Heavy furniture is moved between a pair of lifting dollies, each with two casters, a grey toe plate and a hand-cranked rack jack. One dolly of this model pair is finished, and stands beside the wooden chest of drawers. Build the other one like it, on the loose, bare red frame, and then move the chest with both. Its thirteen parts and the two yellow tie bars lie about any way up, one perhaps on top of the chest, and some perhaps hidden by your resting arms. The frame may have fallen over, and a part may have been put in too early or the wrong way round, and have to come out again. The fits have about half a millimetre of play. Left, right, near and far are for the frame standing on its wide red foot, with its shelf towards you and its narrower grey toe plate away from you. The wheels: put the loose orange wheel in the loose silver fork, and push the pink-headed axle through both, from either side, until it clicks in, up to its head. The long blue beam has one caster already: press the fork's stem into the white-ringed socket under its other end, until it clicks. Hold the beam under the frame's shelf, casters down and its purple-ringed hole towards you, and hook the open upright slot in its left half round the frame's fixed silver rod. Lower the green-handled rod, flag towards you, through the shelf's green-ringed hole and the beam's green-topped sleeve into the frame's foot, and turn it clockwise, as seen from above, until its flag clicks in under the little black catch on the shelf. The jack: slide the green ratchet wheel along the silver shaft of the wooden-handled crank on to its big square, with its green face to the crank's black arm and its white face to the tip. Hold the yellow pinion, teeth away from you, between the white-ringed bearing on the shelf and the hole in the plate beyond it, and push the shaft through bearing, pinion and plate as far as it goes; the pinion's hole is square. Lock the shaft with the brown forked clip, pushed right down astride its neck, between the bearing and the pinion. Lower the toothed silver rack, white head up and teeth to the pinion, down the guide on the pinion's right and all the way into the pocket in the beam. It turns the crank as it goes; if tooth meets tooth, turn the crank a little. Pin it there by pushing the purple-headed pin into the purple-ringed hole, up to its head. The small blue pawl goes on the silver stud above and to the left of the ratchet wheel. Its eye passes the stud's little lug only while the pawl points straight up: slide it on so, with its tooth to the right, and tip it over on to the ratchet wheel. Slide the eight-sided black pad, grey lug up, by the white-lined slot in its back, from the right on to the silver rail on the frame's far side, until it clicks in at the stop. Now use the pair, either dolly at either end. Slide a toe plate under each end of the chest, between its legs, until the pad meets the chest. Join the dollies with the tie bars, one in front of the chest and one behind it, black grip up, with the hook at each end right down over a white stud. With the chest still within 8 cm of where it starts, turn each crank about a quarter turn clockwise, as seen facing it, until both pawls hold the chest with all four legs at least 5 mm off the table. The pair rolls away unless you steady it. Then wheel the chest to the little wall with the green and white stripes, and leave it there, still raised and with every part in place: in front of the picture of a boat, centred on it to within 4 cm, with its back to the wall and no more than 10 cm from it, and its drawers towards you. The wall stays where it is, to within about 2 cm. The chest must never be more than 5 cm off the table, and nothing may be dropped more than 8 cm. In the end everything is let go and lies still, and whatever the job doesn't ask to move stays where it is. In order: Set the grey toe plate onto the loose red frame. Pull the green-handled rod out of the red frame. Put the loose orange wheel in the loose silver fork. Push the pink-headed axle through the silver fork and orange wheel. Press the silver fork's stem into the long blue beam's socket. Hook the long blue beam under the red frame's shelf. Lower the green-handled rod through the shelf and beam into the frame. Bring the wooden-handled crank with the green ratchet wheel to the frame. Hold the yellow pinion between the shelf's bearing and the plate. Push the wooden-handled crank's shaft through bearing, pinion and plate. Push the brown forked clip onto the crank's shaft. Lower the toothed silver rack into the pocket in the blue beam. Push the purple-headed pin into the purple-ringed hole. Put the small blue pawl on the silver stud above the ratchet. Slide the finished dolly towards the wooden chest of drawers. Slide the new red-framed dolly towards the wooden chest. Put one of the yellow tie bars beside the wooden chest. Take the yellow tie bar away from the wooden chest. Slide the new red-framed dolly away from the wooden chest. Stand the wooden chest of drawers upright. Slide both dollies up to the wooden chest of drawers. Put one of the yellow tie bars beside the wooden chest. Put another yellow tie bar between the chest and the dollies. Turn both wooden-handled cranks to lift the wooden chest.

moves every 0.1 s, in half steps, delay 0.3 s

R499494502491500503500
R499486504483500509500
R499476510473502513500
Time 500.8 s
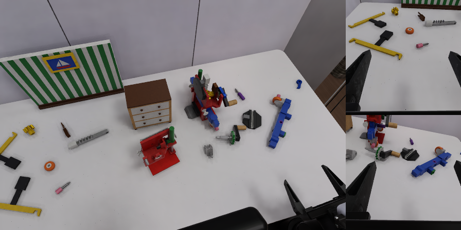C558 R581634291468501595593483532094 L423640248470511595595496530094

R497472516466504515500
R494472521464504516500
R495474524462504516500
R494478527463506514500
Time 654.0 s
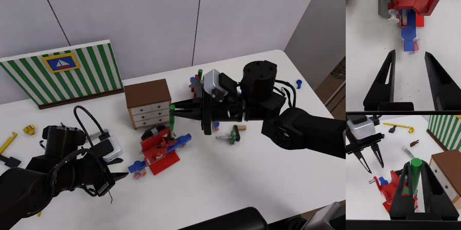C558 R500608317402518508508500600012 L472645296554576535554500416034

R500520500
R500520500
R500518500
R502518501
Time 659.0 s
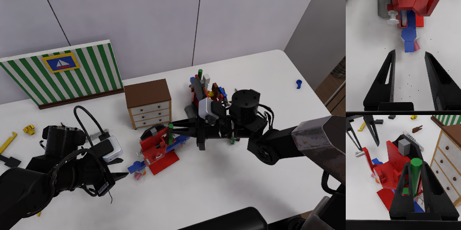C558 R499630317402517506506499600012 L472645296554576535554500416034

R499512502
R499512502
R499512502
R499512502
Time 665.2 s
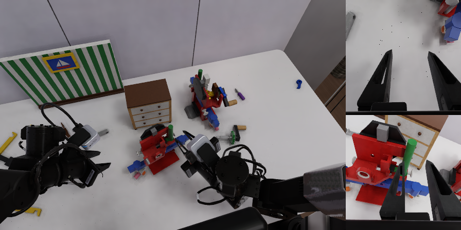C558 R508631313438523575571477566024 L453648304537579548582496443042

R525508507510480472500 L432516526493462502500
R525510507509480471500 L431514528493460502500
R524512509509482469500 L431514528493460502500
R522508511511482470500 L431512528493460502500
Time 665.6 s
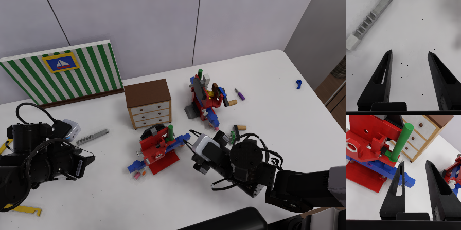C558 R512633314432532566553459574024 L440651308523582552594494468042

R522510511509480471500 L431514528493460502500
R522510511509480471500 L431514528493460502500
R522508511509482469500 L431514528494462500500
R522508511509482469500 L431514530492462500500
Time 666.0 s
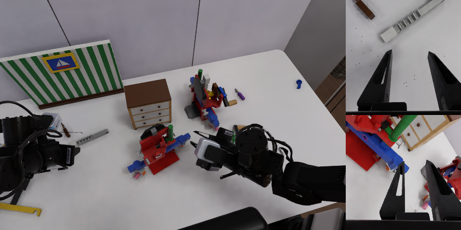C558 R516637315431544558529444578024 L427652314507584554600495496042

R522510511509480471500 L429516529491460502500
R524512511507480471500 L430516531491460502500
R524512511507480469500 L431516530491460502500
R524508511507480469500 L431516530493460502500
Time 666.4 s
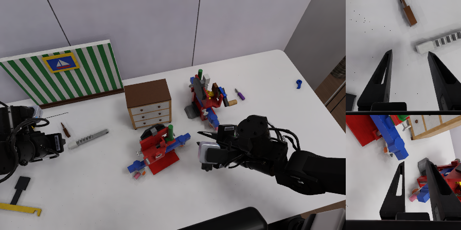C558 R520640316434556551504435576024 L413654319492586550597495523042

R524508511507480471500 L431518528494462500500
R526508512507478471500 L431520528492462500500
R526510510505478470500 L430520525491460502500
R526508510505478470500 L432522524491460502500
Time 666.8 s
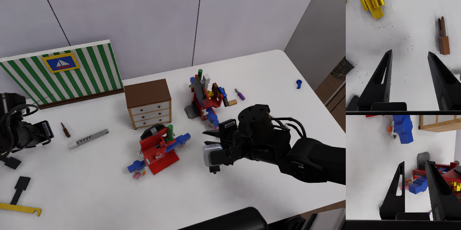C558 R525642317440567544477433570024 L400655325479588543587497549042

R526508510505478470500 L458518515494476500500
R528508510505478470500 L483514508496492501500
R529510509505478470500 L498508499
R529510509505478470500
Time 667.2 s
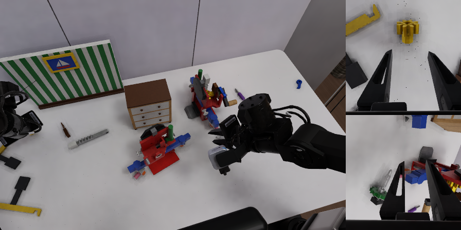C558 R530643318449577538451437561024 L388658329469589533573500569042

R529510509505478470500
R528510510505478470500
R529510509505478468500
R529510509505478468500
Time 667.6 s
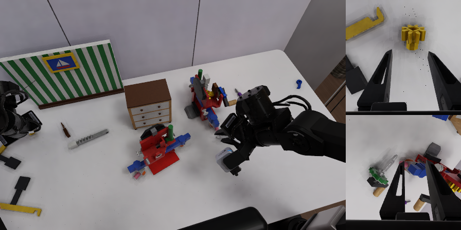C558 R536645319459585533429448547024 L388659329469590531572501569042

R525510507505476470500
R525512507505476470500
R525514507507478469500
R524514509507478469500
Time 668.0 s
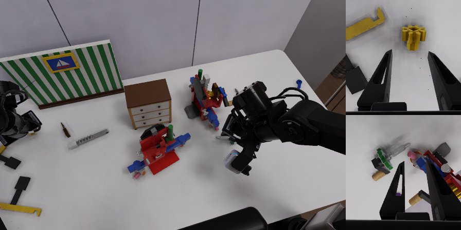C558 R541647320472591531412463531024 L388659329469590531572501569042

R513508504503486482500
R509508505503488484500
R511508505506486481500
R513510504506486479500
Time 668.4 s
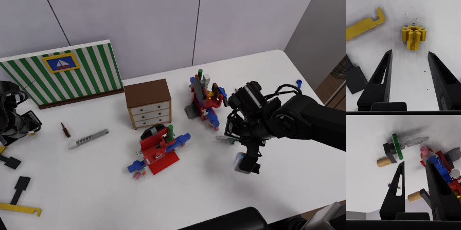C558 R546649322485594532404479517024 L388659329469590531572501569042

R512510503506486481500
R512510503506486481500
R512512503506488479500
R508512500505492485500
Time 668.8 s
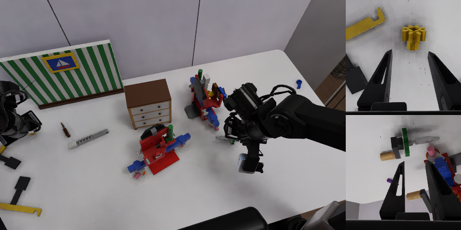C558 R548650323494593536401491507024 L388659329469590531572501569042

R502510499500496494500
R501504498
hold
hold
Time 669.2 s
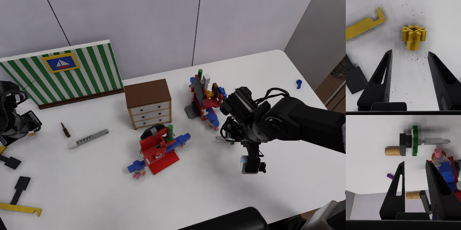C558 R550651324501592538400500501024 L388659329469590531572501569042

hold
R500516506502500499493 L501514504501502498492
R499528512502502499493 L500524508499504496492
R501532511 L501528511499506496495
R503528509501504498500 L502528509497506497500
R505516506 L498520506
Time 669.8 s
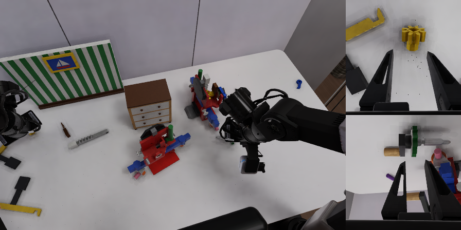C558 R549653325500592540400500501018 L388659329470590532573500569035

R505514504 L497518503
R505514506 L497516503
R504516507 L496516505
R504516507 L496518505
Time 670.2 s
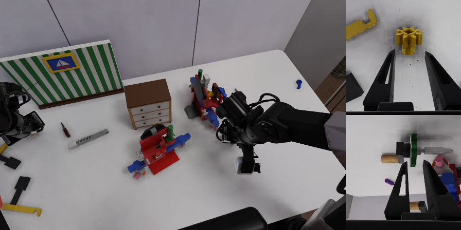C558 R549657326501592540400501501018 L388663330471591531574500567035

R504518507 L496518505
R505514506 L497514503
R506508502 L498512501
R507508498 L498508499
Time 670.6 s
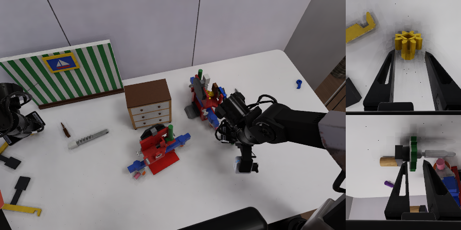C558 R548659327501591541400500502018 L388665332471590532574500567035

R507508498497500497482 L500506500501500498465
R507508498497500497482 L500506500501500498465
R504508499497500497494 L500506500500500500478
R504508499498500499494 L501504498498500499485
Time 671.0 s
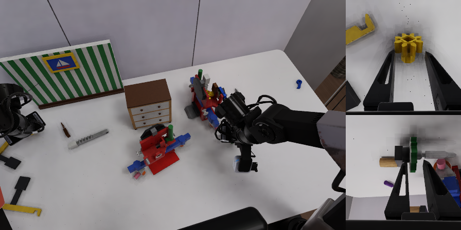C558 R549659328501591541400500502007 L387665332471590532574500567022

R504508499498500499494 L501504498498500499485
R503506497 L500504500498500499485
R504506495 L501504498
R504506495 L501506498
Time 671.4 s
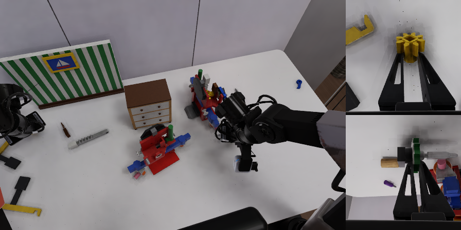C558 R548659328501591542400500502007 L387665332471590532574499567016

R504506495
R503506497
R504506495
R504508495
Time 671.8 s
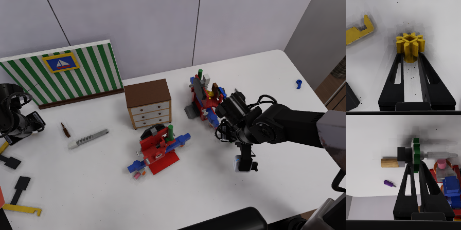C558 R548659328501591542400500502007 L387665332471590532574499567016

R504506495
R504506495
R501490496 L502480499
R499472496 L506458500502500501490
R499464498 L531448493505502497490
R494460505 L551442488508506494490
R494462505 L563440483509506492490
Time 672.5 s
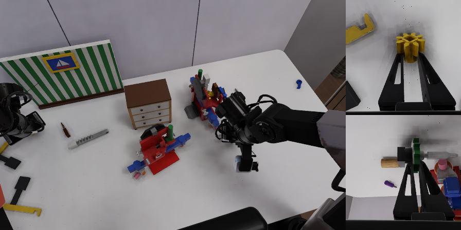C558 R550659327503592539400503502007 L388665331472592529574501567016

R495472503 L565444478509506492490
R495482503505500504494 L566450476509506492490
R498490501 L571450473509506492490
R498490501 L546458485507504496490
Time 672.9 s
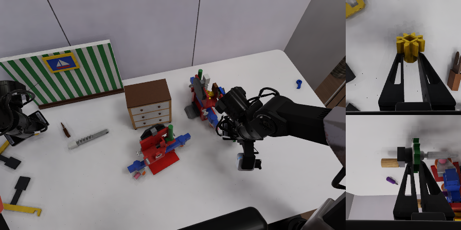C558 R549654327503592538400503502007 L397659327478592531576496565016

R498490501 L545458482508504494490
R498492501 L553456476509504492490
R500494500 L565454469509506492490
R500496500 L545458482510506495490
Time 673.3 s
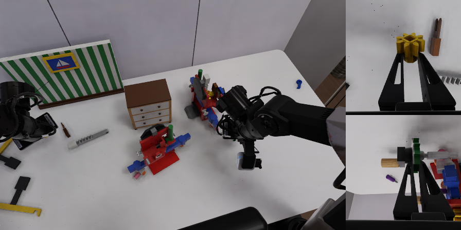C558 R549654327503592539400503502007 L408654323483593533577491563016

L542458479508504494490
L550458473509504492490
L564454467509506490490
L544458480511504493490
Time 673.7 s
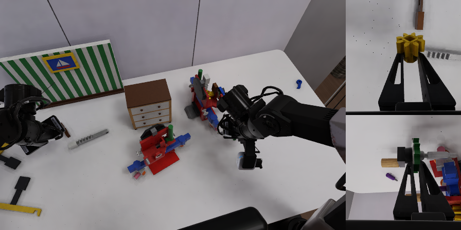C558 R549653327502592540400502502007 L417649319489593535578486561016

L540458476511504493490
L550458471511504491490
L563454462510506488490
L542458477511504493490
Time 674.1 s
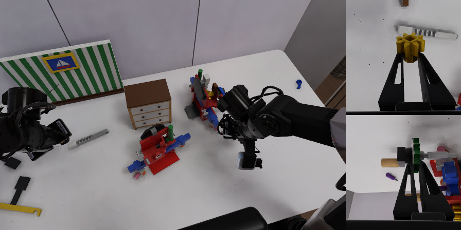C558 R549653327502592540400502502007 L426644314495592538578480559016

L540460476511504493490
L551458469510506488490
L563454462510508486490
L538458476511504491490
